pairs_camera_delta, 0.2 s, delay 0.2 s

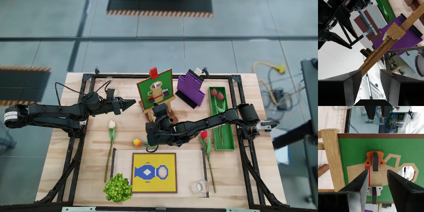R -14 4 887, -39 -73 57, -10 -58 -81, 25. L -123 -20 915, 97 -20 13, -17 -17 97, 29. Camera 1040, 0 -42 -91

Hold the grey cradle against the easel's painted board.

R: rotation rx=+0.0 ry=+0.1 rz=-0.1 grip=+1 | L: position x=+18 y=-35 z=+35 rotation rx=-8.3 ry=-1.9 rz=-6.4 grip=-1
